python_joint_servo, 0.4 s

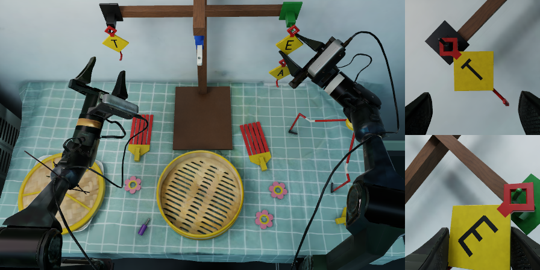R joints -14 105 -79 -69 -58 18, 509 -222 358, 75 66 8, 45 -59 67, 47. L joints -1 89 -47 15 -51 32, 459 233 339, 95 -21 21, 0 -70 -71, 72. Camera 0 -10 949, 41 1 -91, 0 -100 -1
right.servo_j([-0.239, 1.828, -1.385, -1.212, -1.020, 0.321])
right.gripper.move(0.047)
left.servo_j([-0.020, 1.554, -0.827, 0.254, -0.898, 0.564])
left.gripper.move(0.072)

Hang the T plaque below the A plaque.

right.servo_j([-0.227, 1.857, -1.399, -1.185, -1.010, 0.300])
right.gripper.move(0.036)
